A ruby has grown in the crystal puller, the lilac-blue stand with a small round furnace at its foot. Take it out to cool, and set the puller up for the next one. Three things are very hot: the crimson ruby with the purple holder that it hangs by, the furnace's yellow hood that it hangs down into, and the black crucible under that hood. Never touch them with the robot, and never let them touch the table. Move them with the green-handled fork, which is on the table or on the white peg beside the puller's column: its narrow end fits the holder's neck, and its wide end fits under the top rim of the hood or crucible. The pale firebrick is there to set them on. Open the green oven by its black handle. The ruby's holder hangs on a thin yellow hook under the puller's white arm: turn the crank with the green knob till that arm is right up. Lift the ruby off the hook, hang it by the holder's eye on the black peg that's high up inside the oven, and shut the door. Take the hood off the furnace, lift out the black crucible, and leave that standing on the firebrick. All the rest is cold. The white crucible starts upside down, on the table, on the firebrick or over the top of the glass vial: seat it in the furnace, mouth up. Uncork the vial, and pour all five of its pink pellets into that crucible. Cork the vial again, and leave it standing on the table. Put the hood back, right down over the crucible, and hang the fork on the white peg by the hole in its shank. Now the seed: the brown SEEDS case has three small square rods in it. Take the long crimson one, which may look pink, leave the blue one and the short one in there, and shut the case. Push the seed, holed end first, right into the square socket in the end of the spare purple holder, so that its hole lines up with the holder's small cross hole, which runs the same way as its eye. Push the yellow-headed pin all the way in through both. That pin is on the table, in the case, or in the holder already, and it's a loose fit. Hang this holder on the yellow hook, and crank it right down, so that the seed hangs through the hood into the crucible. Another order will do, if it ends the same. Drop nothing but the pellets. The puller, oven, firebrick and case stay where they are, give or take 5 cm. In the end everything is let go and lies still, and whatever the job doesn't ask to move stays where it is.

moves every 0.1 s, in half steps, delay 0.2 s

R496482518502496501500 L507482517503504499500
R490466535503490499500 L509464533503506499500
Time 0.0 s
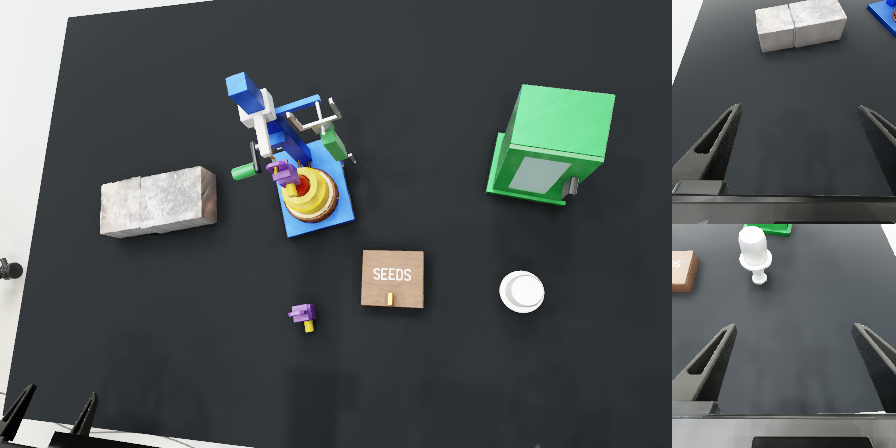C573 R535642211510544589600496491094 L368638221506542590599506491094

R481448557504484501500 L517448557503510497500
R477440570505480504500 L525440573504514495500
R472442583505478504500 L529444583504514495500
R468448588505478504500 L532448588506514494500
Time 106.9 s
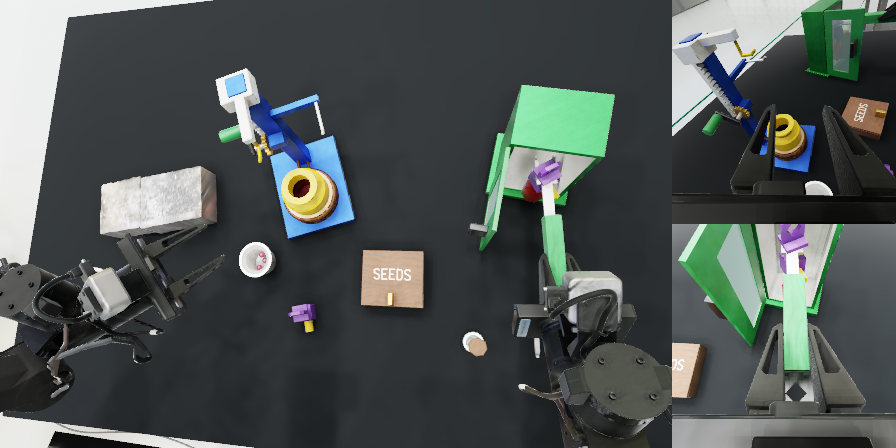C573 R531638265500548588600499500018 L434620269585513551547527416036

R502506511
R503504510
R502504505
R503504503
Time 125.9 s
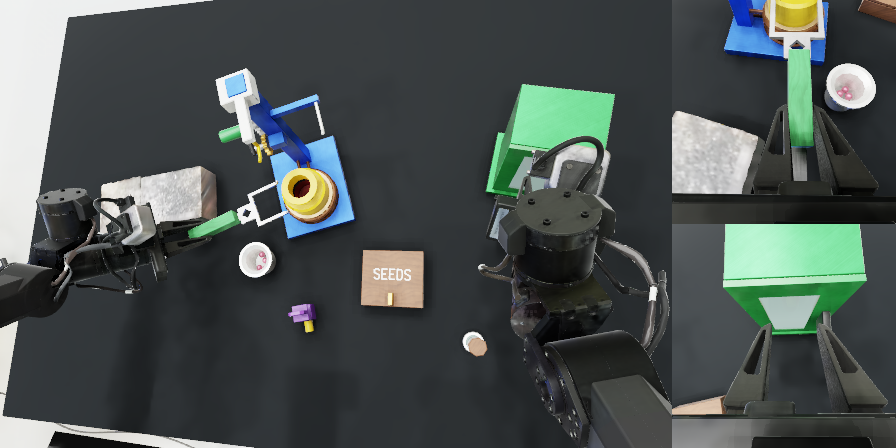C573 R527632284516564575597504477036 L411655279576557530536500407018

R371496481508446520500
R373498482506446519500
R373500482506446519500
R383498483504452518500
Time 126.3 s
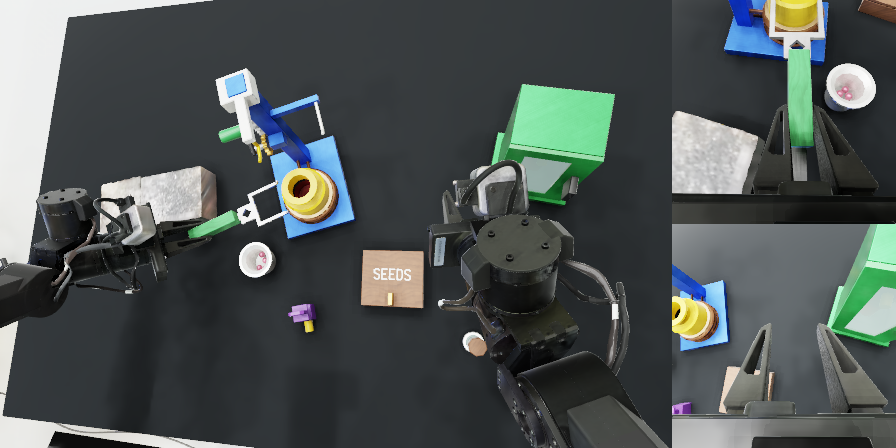C573 R503630282480558579598517513036 L411655279576557530536500407018

R389498483505454517500
R407498486503460514500
R421496488504468512500
R440498489503476510500
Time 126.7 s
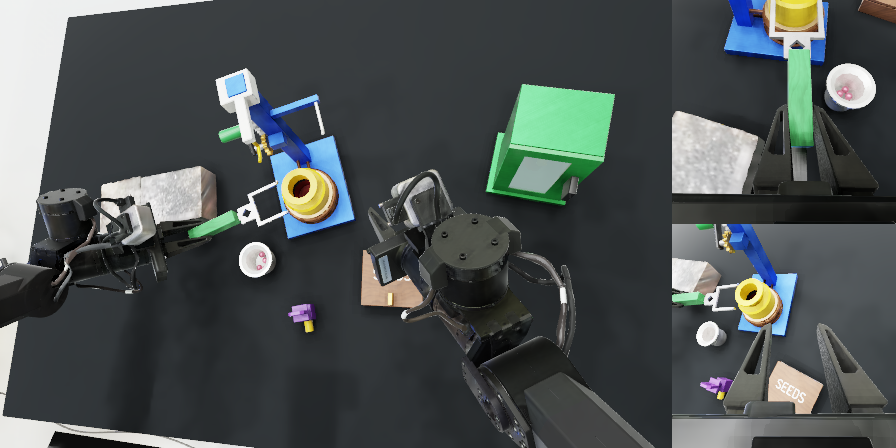C573 R482629280448550569586526544036 L411655279576557530536500407018

R451498489502480507500
R467498490501486504500
R476498489499490502500
R486498491499494502500
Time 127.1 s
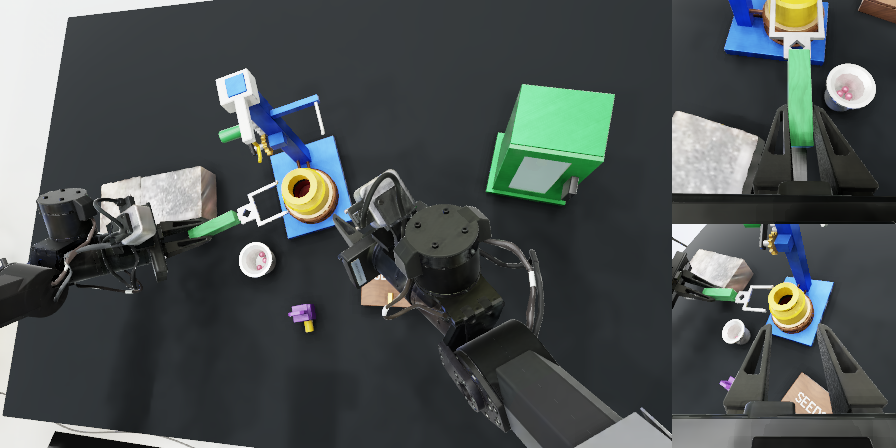C573 R472629280436546562577529557036 L411655279576557530536500407018

R490496492
R493498491
R493498491
R493498491
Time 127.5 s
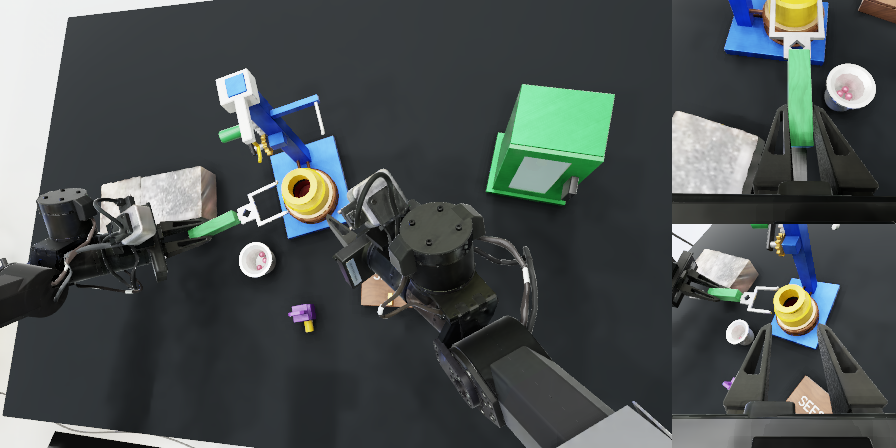C573 R470629280435545561575530559036 L411655279576557530536500407018

R493498491
R495498492
R498500495
hold
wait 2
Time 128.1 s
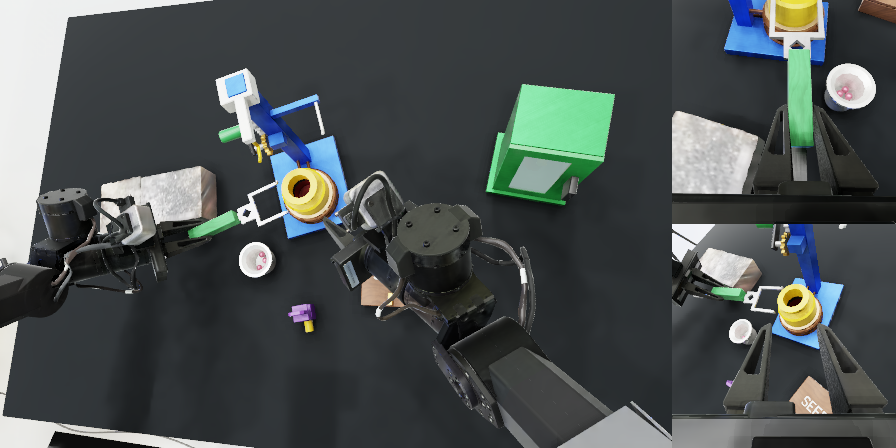C573 R469629279434545560574530560036 L411655279576557530536500407018

L506500502
L511500504498498499490
L517498506
L513498505
L513498505
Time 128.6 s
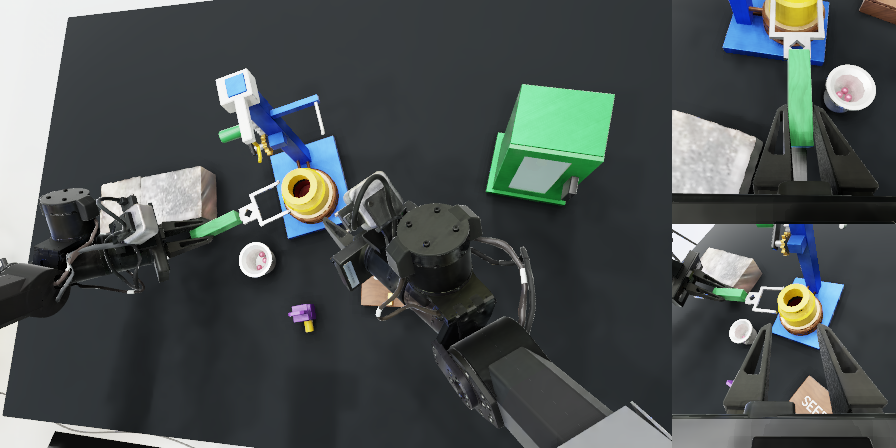C573 R469629279434545560574530560036 L412656280576558530537499407018

L513500505503500499490
L516498508
L517498506
L515498505
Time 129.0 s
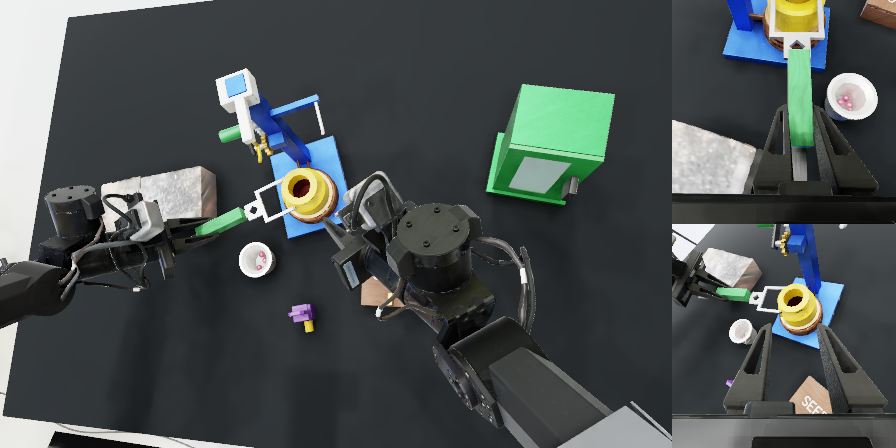C573 R469629279434545560574530560036 L414656281576557530538499407018

L515498505
L517498506
L517500506
L517498506
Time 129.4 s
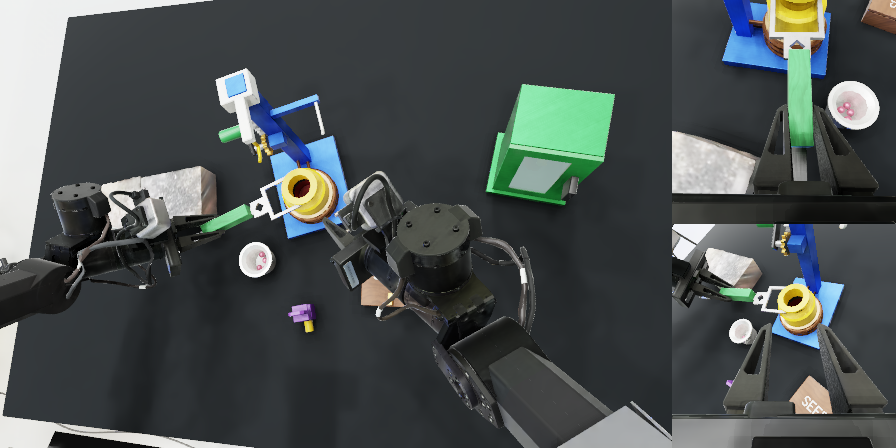C573 R469629279434545560574530560036 L417656281576557530538499407018

L513498505
L515498505
L515500505
L518500504
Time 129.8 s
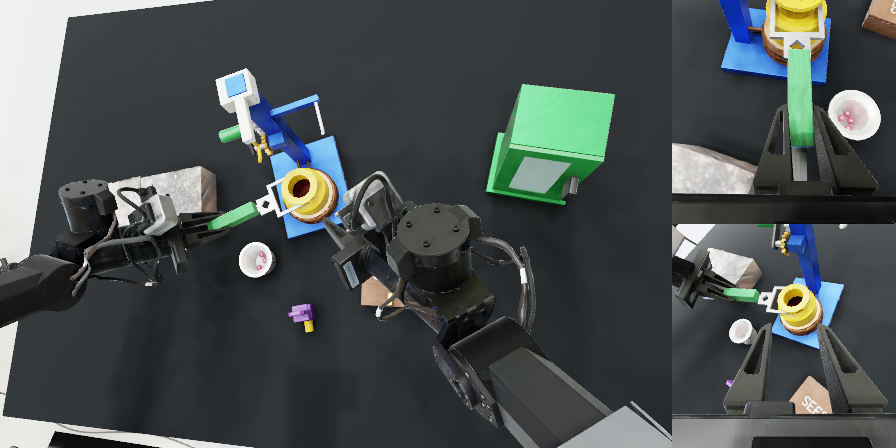C573 R469629279434545560574530560036 L419656282576557530537499407018

L518500504
L517500506
L517500506
L515498505
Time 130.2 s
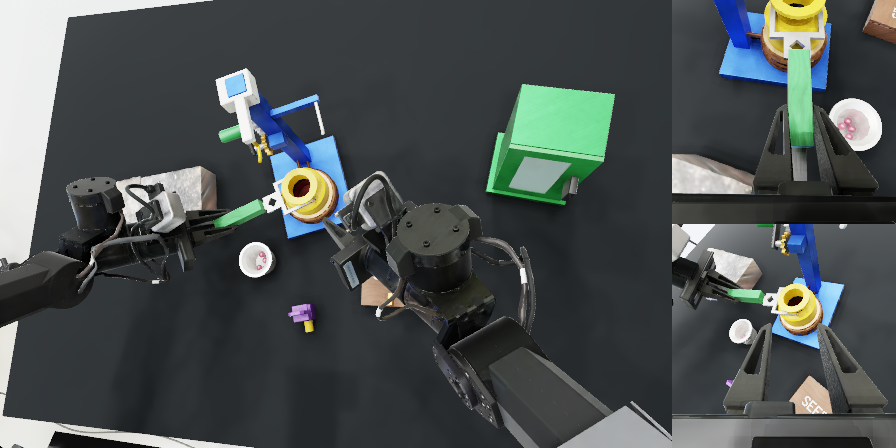C573 R469629279434545560574530560036 L422656283576557530538499407018

L513498505
L508498503
L504500499
hold
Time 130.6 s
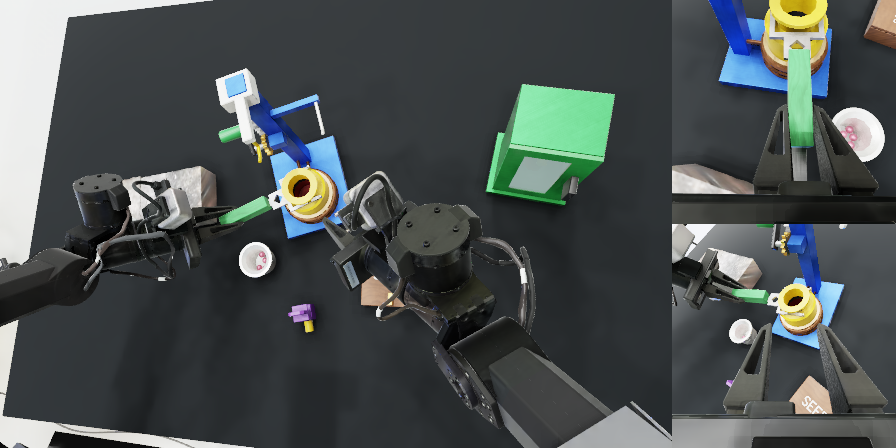C573 R469629279434545560574530560036 L424656284576557530537500407018

hold
L504492501499502497490
L504486501
L502482501
L502480501
L502472501
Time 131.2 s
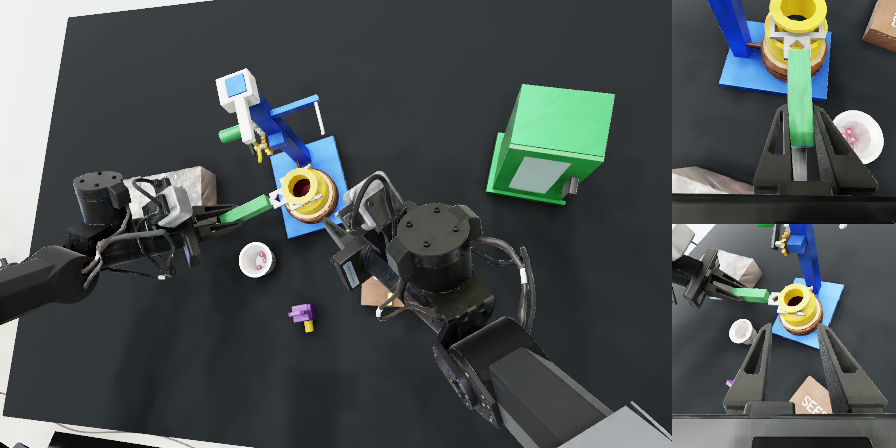C573 R469629279434545560574530560036 L425655285577557530537499407018

L501466503
L497462501
L497458501
L479456488504494499490
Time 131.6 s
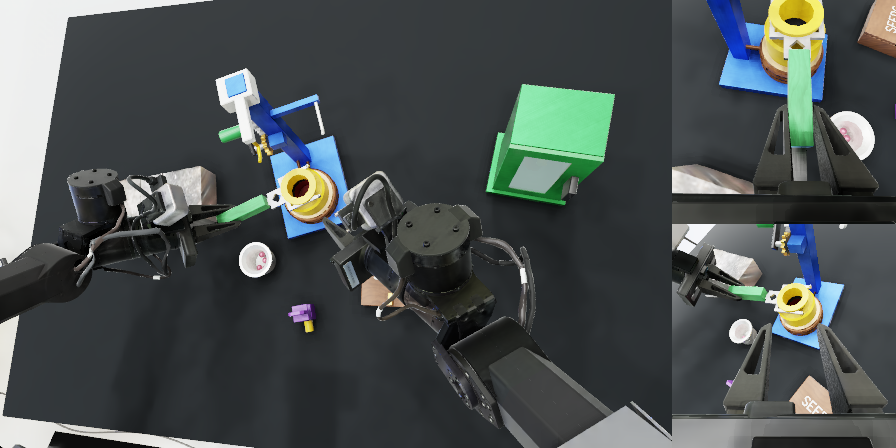C573 R469629279434545560574530560036 L424652284576558529537497407018

L461456477504490499490
L443462469504484499490
L434466470505482498490
L442472473505484498490
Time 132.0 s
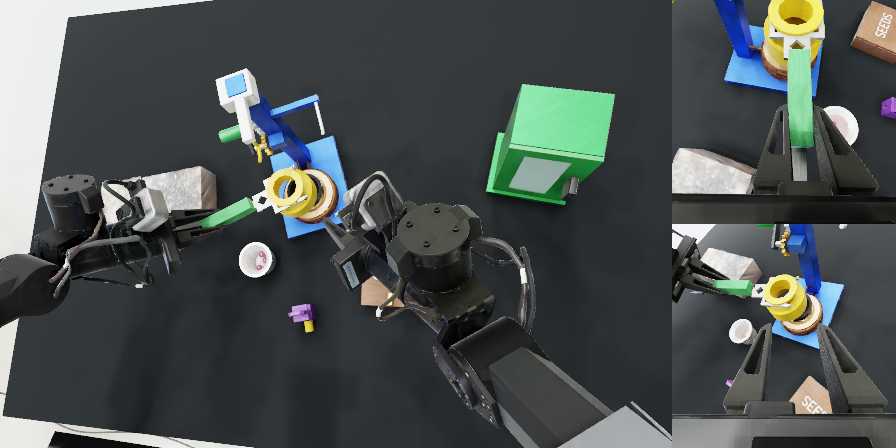C573 R469629279434545560574530560036 L420647281575558532541497409018

L440476478504482499490
L433480480504480499490
L436482483506482500490
L433486484506480502490
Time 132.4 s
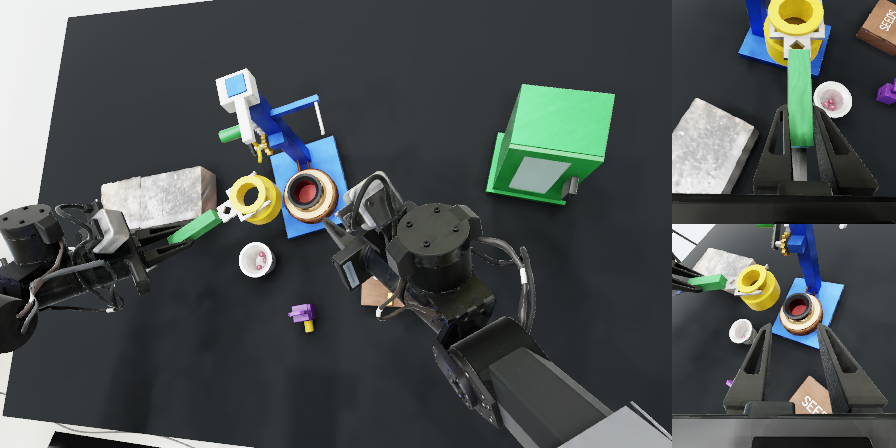C573 R469629279434545560574530560036 L408644276571557541552497414018

L428490487504478501490
L434490489504480501490
L432496494504478501490
L432500499504478499490
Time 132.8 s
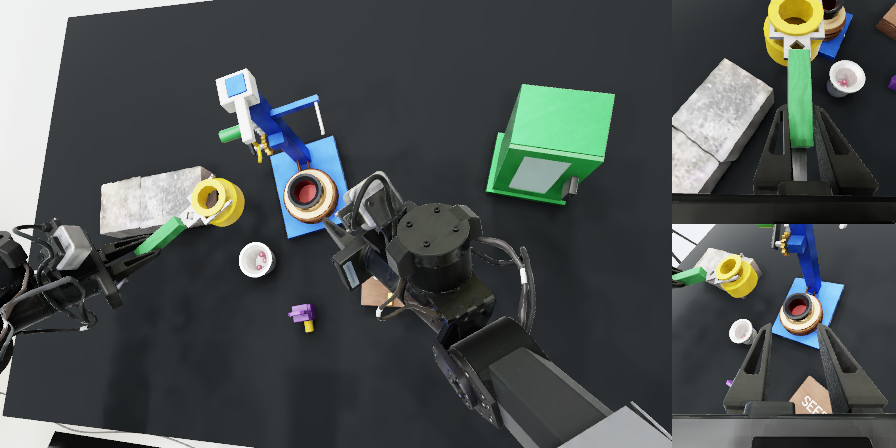C573 R469629279434545560574530560036 L395643272565557551563498422018

L441502500504480501490
L451504501501484503490
L460504505502486501490
L466506507502488501490
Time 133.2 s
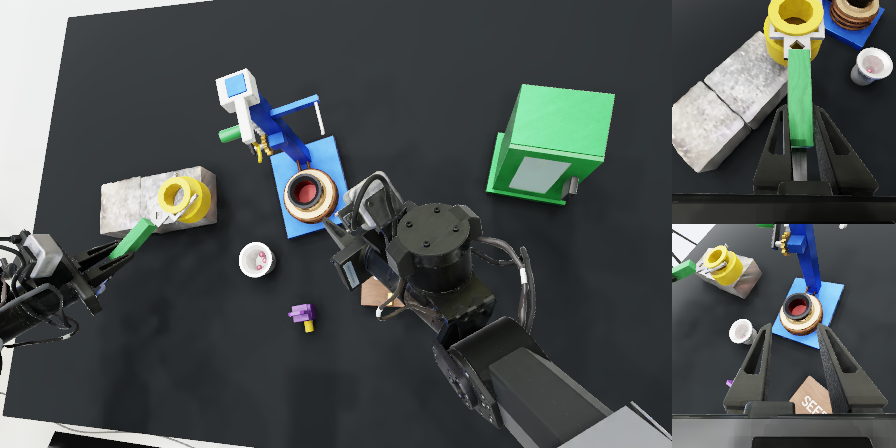C573 R469629279434545560574530560036 L384644272557557559573498432018

L473508505502492501490
L479510505500492500490
L483508507500494500490
L485508507499496502490
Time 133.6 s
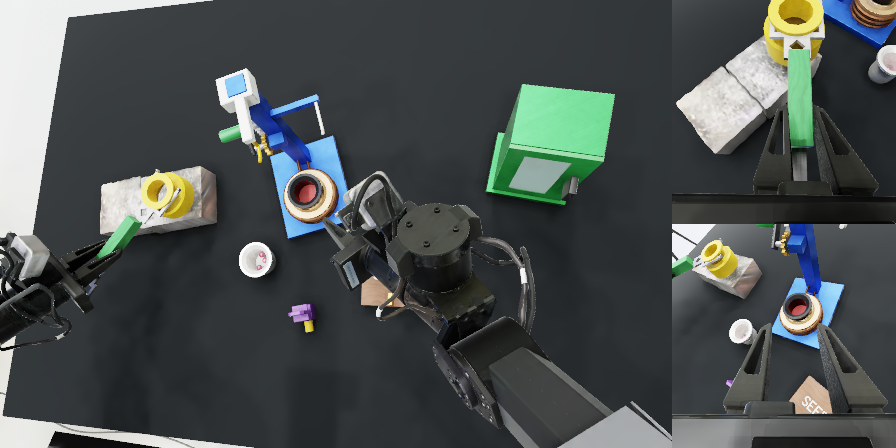C573 R469629279434545560574530560036 L378645273552556564578499437018

L487506506500494500490
L490506505
L492504505
L492506505501498503490
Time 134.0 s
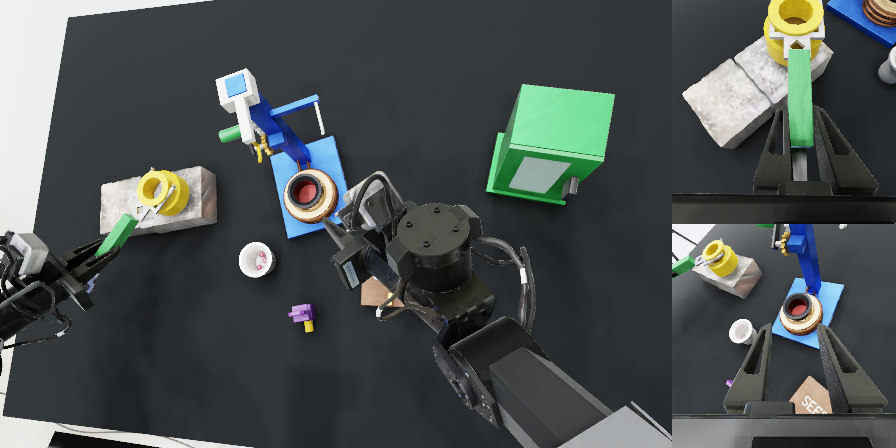C573 R469629279434545560574530560036 L375647274550557565580498440018

L494502504
L497500503
hold
hold
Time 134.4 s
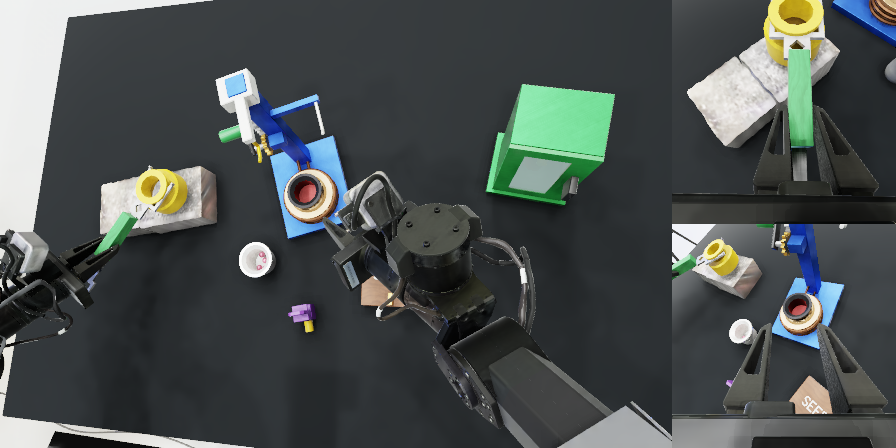C573 R469629279434545560574530560036 L374648275549557566581499441018

hold
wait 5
L503506499
L506512496
L504512495
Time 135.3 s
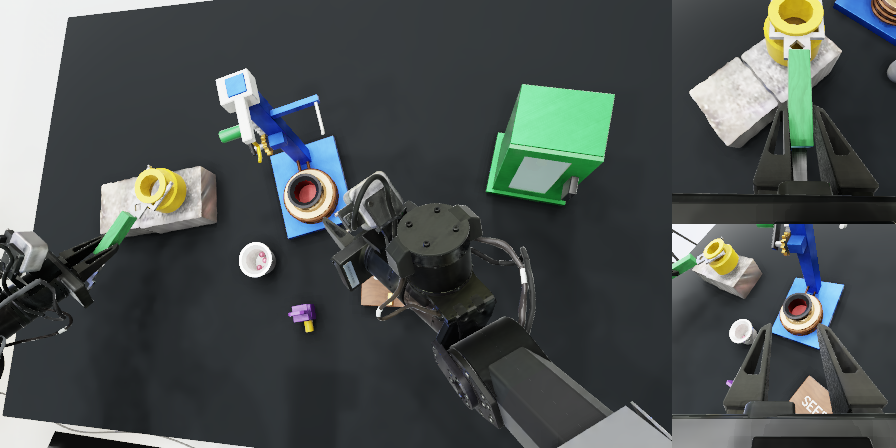C573 R469629279434545560574530560036 L374648275549557566581500441018

L505512498
L504514499
L505512498
L503514497
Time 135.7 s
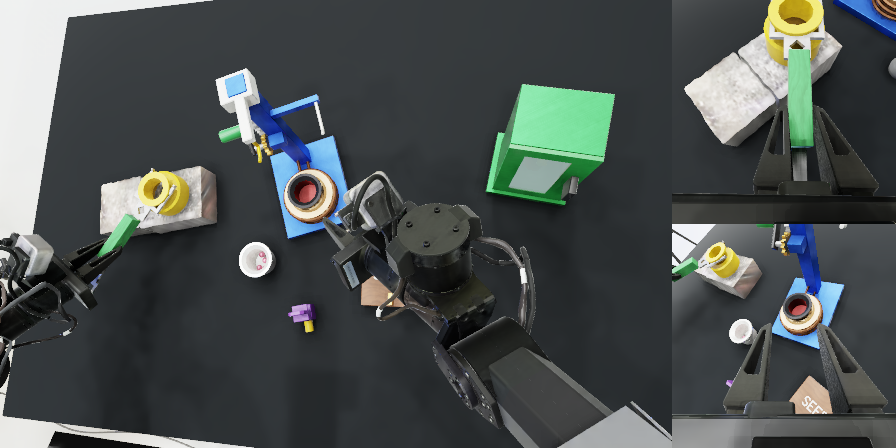C573 R469629279434545560574530560036 L374650275549557567581500441018

L503514499
L503512499
L503512499
L503508499
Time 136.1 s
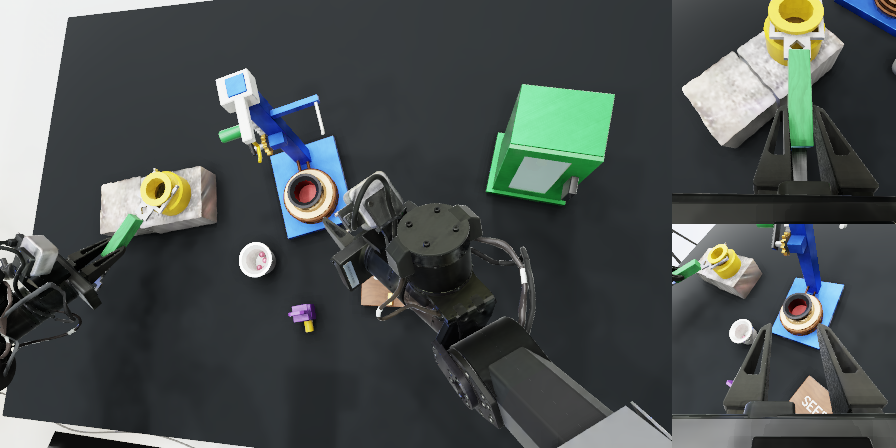C573 R469629279434545560574530560036 L374651275549556567581501441018

L503506499
L503504499
L503504499
L503504499
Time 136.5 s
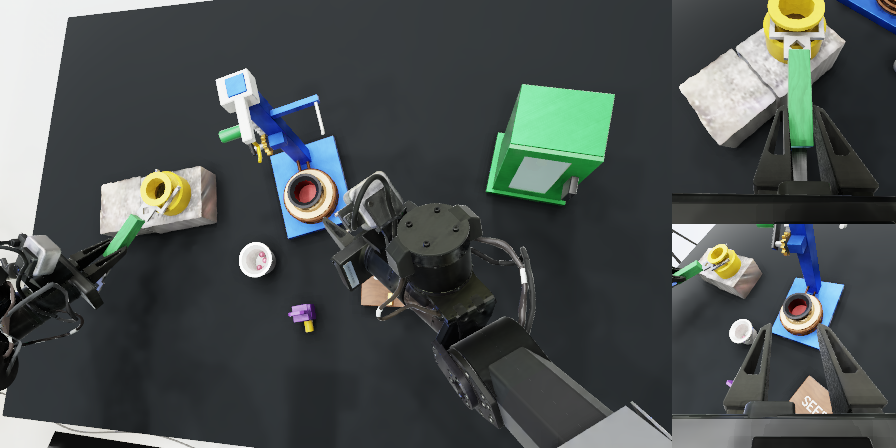C573 R469629279434545560574530560036 L375652275549556567581500441018

L503502499
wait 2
L498498495
L493496489
L490498486
L486496484
L486496486
L486496486
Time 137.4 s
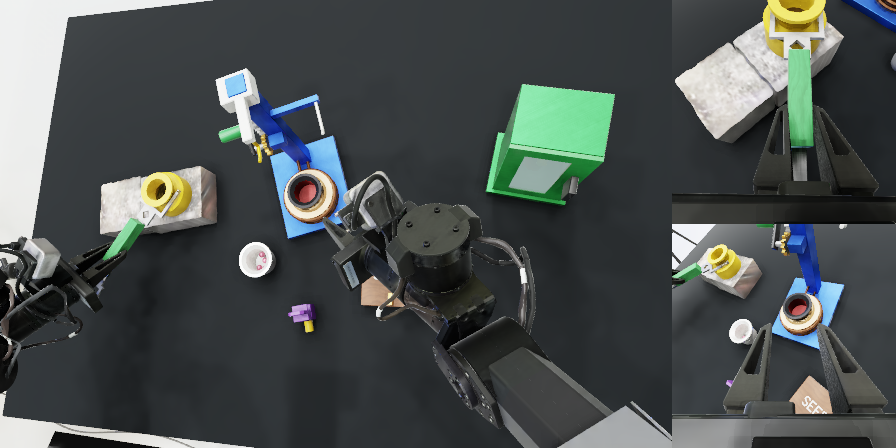C573 R469629279434545560574530560036 L374653273549557566581499441018

L485496484
L485496482
L481496476
L477496475
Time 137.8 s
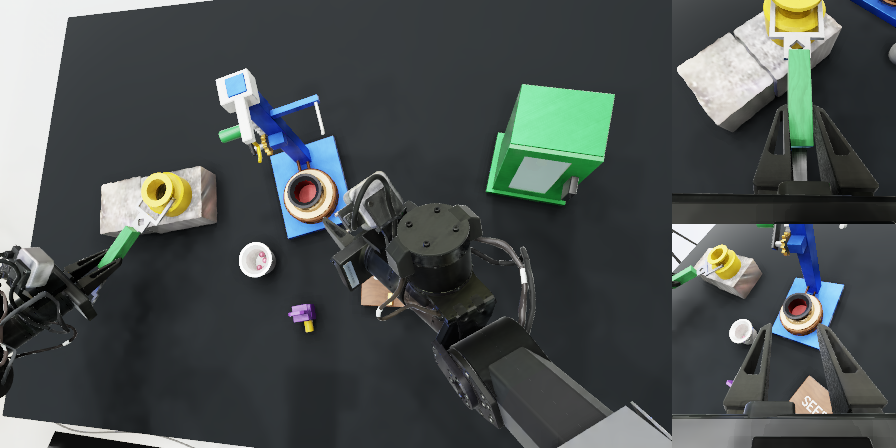C573 R469629279434545560574530560036 L372653270549557566581498441018

L480496480
L483496483
L485496484
L486496486
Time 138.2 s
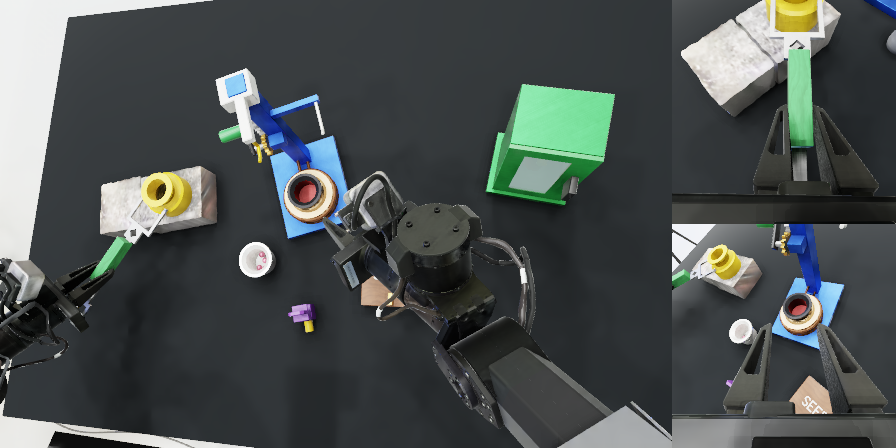C573 R469629279434545560574530560036 L368653266549557566581499441018

L488498487
L490498488
L490498488
L490496488
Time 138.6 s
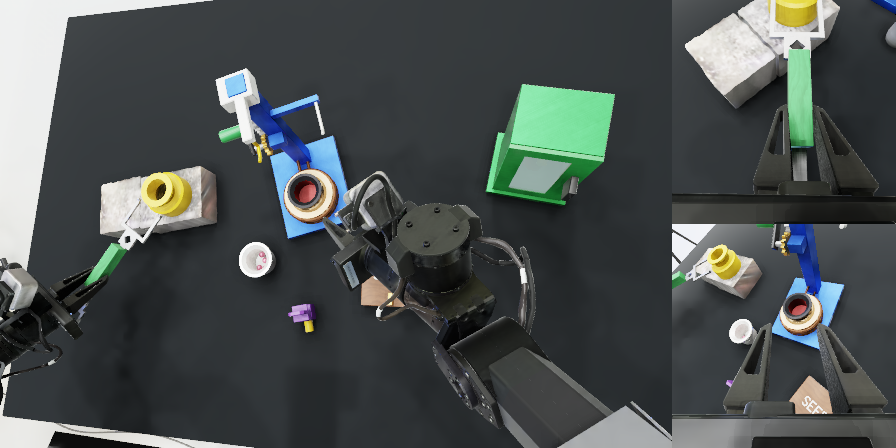C573 R469629279434545560574530560036 L366653263549557566581499441018

L493496491
L495496496
hold
hold
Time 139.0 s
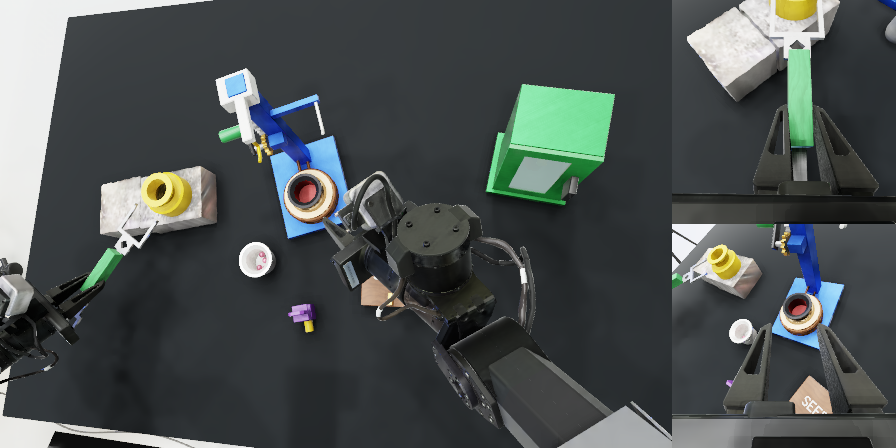C573 R469629279434545560574530560036 L365653261549557566581499441018

hold
L499494491502508501490
L498490482502516501490
L505492481500522500490
L513496481500526500490
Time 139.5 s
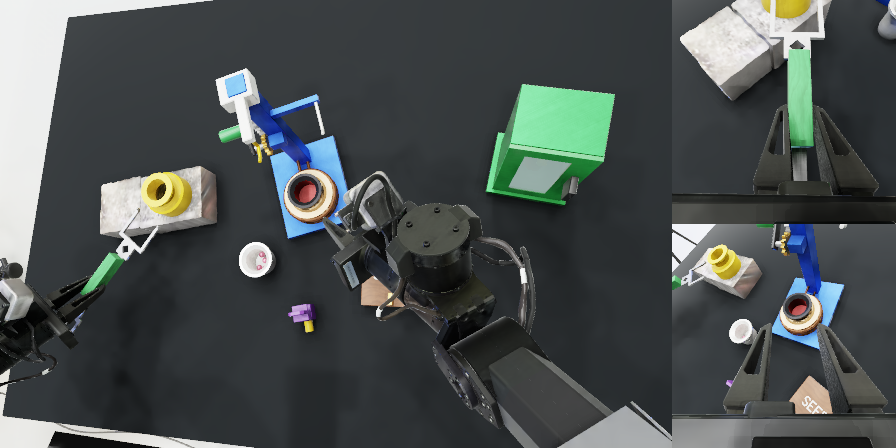C573 R469629279434545560574530560036 L366652259552557564578499437018

L539502499498528499490
L558510517496528499490
L553510517499524497490
L555512520499518497490
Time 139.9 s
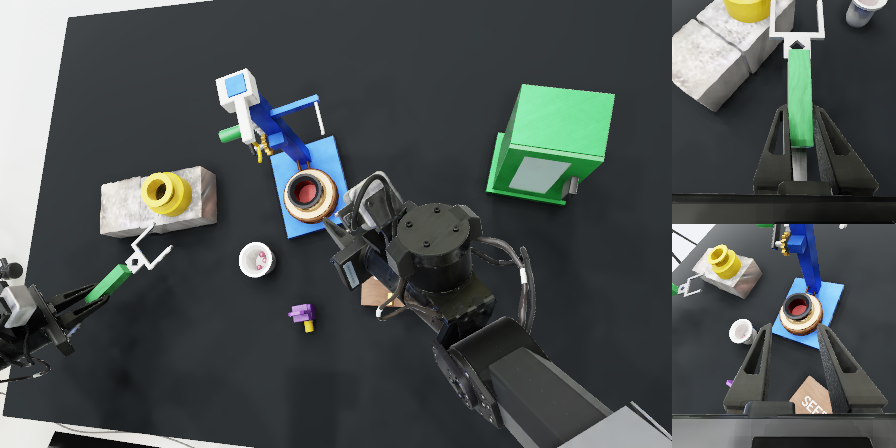C573 R469629279434545560574530560036 L371652257563557553565500424018

L560516528500516500490
L570514536503520499490
L549510524501514498490
L549512524499512497490
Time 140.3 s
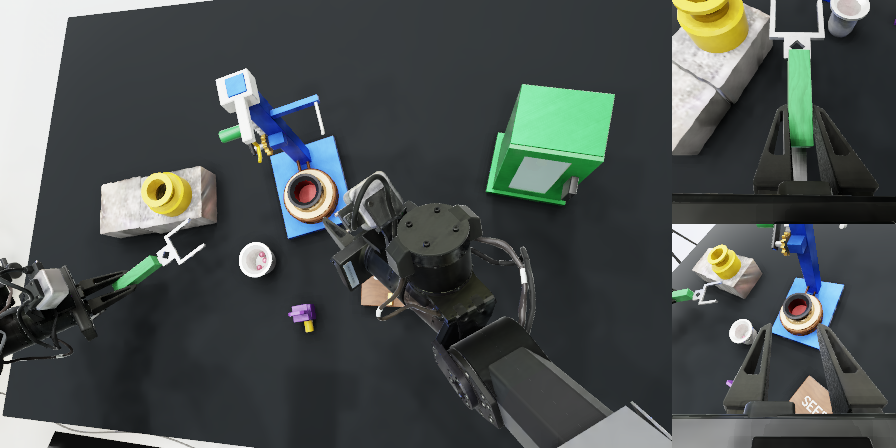C573 R469629279434545560574530560036 L381654262569557545555500416018

L557516531499512497490
L567518537501514498490
L567520537498514499490
L566520535499514497490
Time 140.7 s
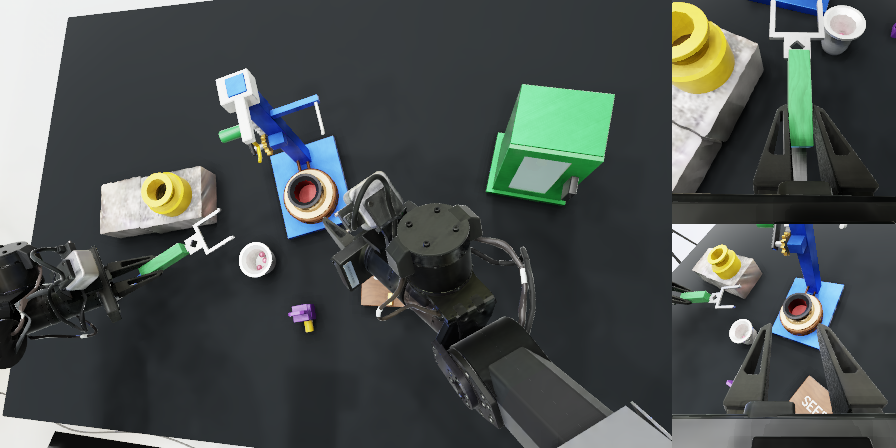C573 R469629279434545560574530560036 L391656267572557539548500412018

L554518528499510497490
L543518522498508499490
L537512522498506499490
L532510518498506499490
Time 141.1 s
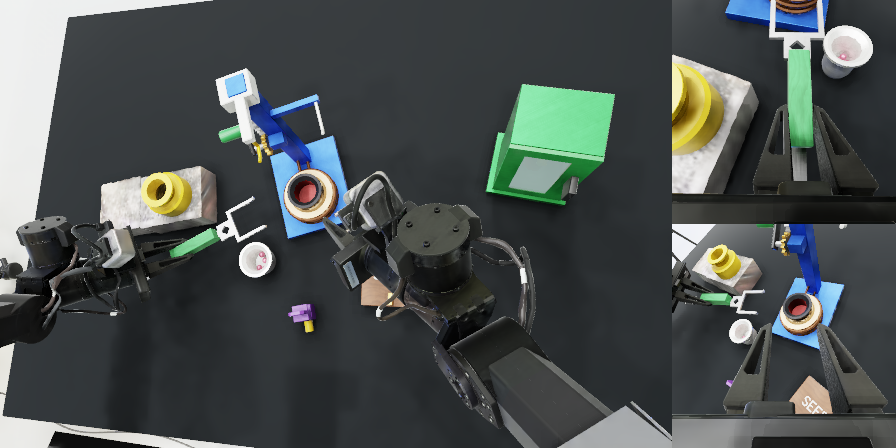C573 R469629279434545560574530560036 L402659274575557534542500409018

L522510510
L518508509
L516508508498502499490
L516506508500504500490
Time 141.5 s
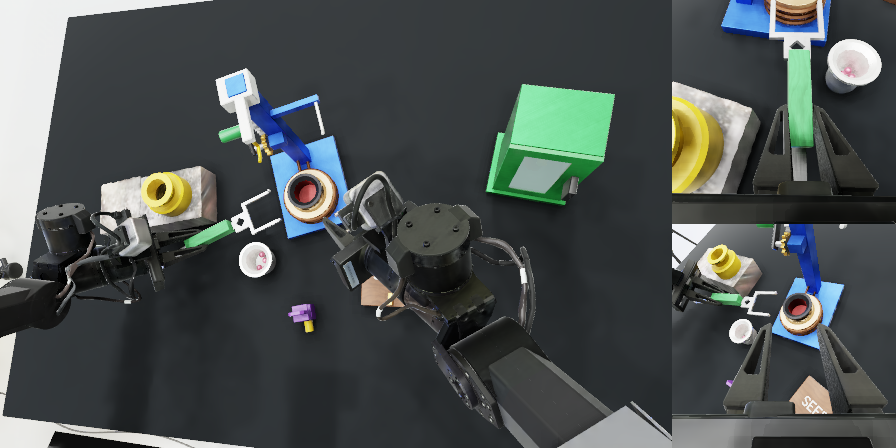C573 R469629279434545560574530560036 L407660277576557532539500408018

L516508508
L512506507
L512506507
L512506507498502499490
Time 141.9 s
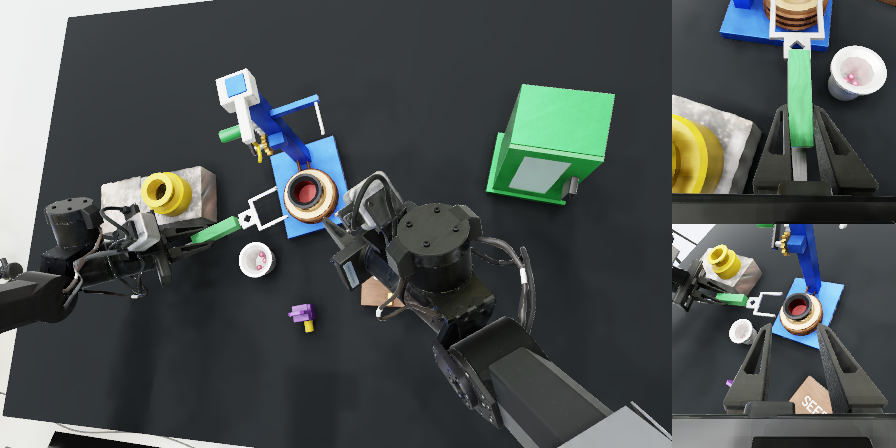C573 R469629279434545560574530560036 L410661278576557531538500407018

L509506503
L504506501
L503504499
L502504501
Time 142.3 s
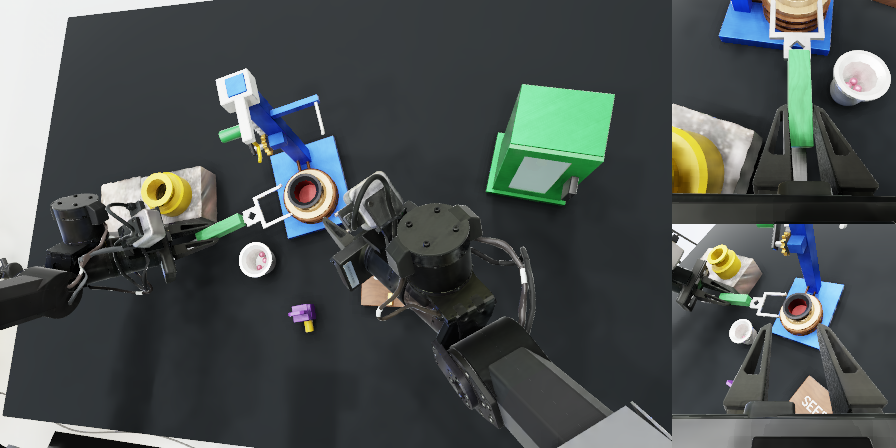C573 R469629279434545560574530560036 L411661279577557530537500407018

L503502499
L503502499
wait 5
L505500498500498500490
L508498495502494501490
L512496491503492499490
L510496491
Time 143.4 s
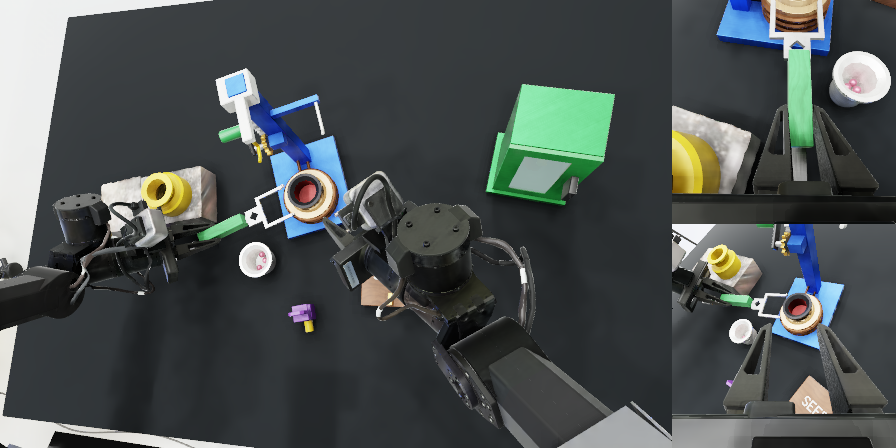C573 R469629279434545560574530560036 L412662279576557531538499408018

L510492495503496499490
L513494498503494499490
L516492497504496499490
L516494497502496501490
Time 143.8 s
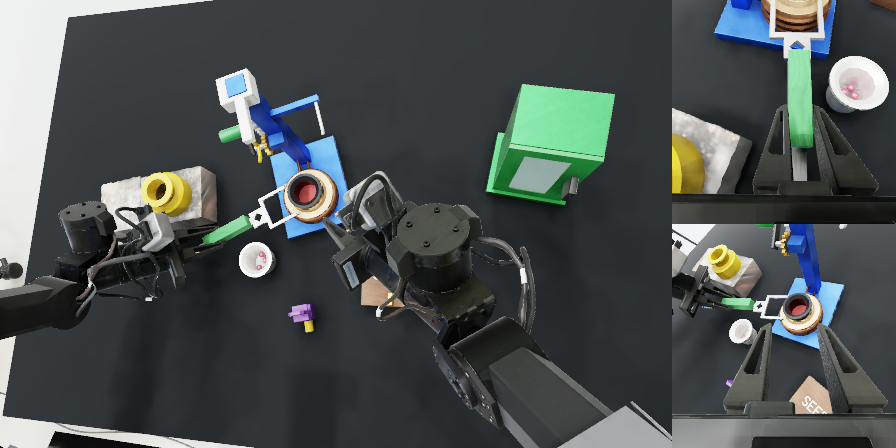C573 R469629279434545560574530560036 L414662278575557534543498410018

L515494501
L516494504
L514494507
L516496508
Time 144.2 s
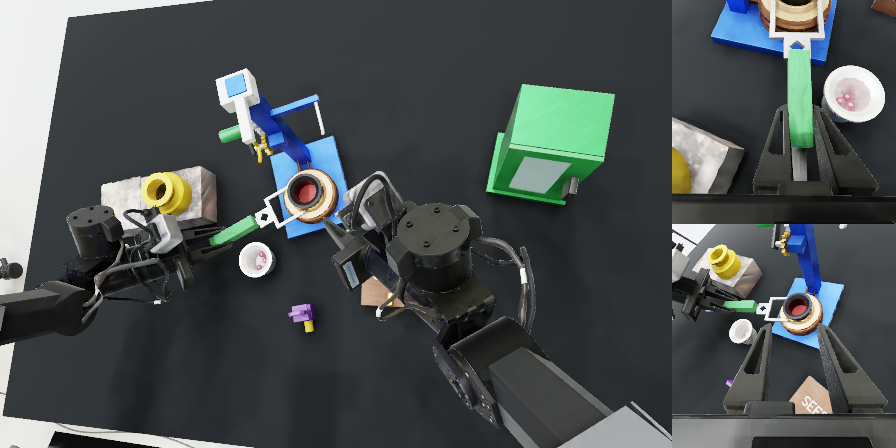C573 R469629279434545560574530560036 L416663278574557536545498411018

L500500500
L500500500
hold
hold
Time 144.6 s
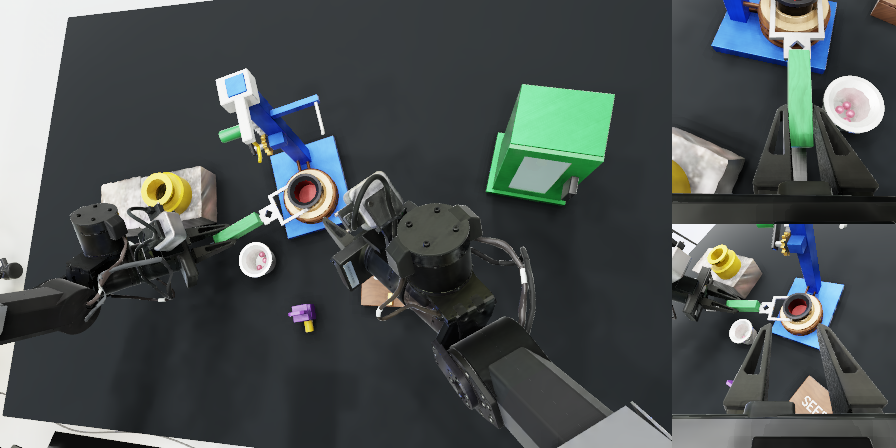C573 R469629279434545560574530560036 L418662279574557536545499411018

hold
L492498497
L487498495
L479498493
L477496492
L479496493
L483496494
L482494496
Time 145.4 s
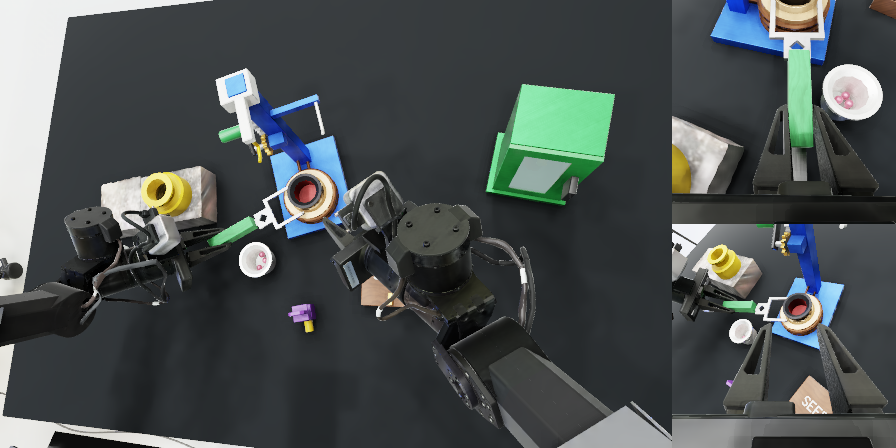C573 R469629279434545560574530560036 L416662277574557536545498411018

L482494496
L486494497
L488496498
L492494499
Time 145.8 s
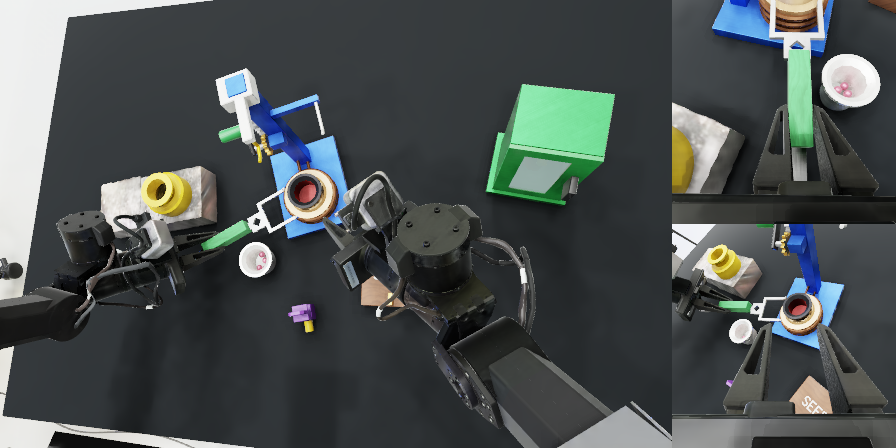C573 R469629279434545560574530560036 L413662276574557536545498411018

L496494501
L497494501
L497496501
L497496501
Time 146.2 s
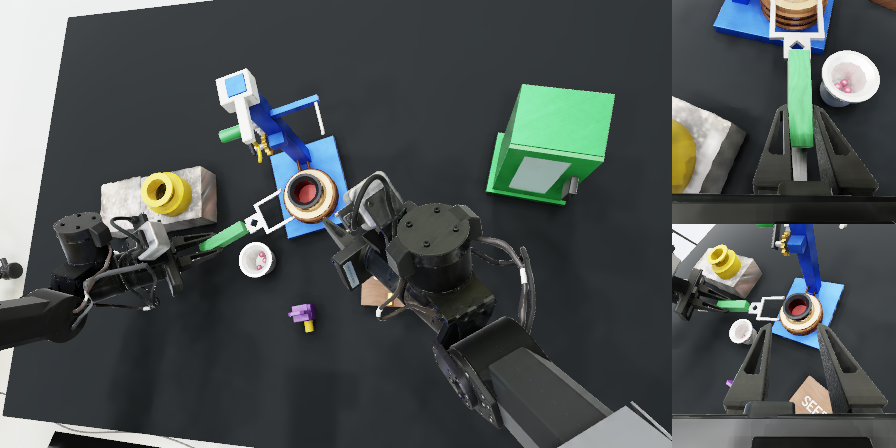C573 R469629279434545560574530560036 L412662275574557536545499411018

L497496501
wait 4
L505502504
L511502506
L514504507
L512504507
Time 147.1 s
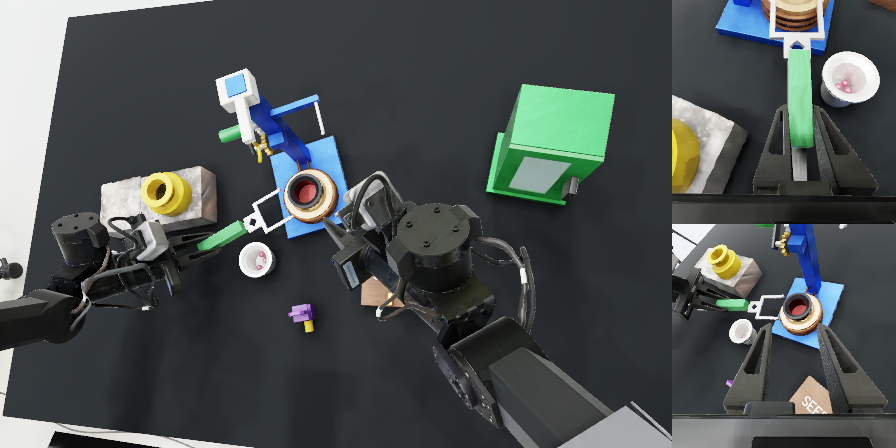C573 R469629279434545560574530560036 L412661276574557537545499411018

L513506505
L515506505
L519504507
L519506507
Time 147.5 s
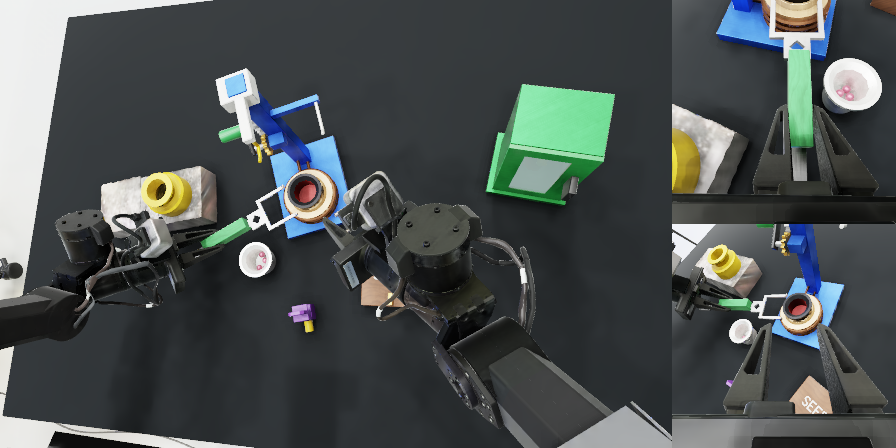C573 R469629279434545560574530560036 L414661277574557537545500411018

L516506504
L515508501
L516506504
L518506504
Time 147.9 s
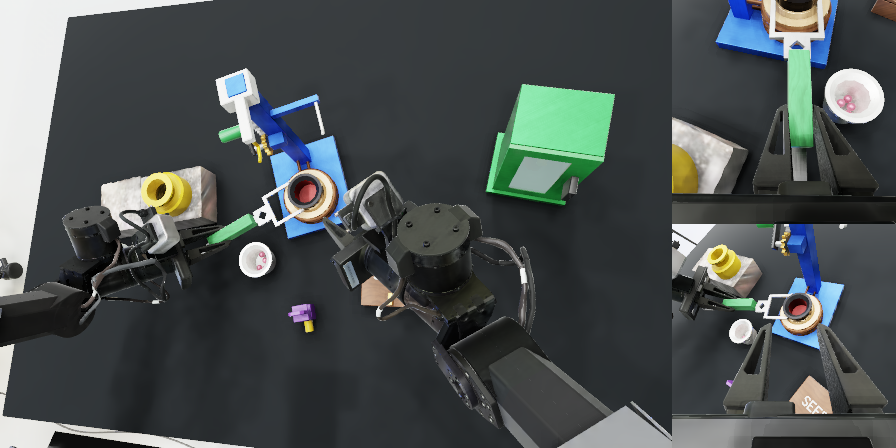C573 R469629279434545560574530560036 L416661278574556537545500411018

L517506506
L517506506
L518506504
L518504504
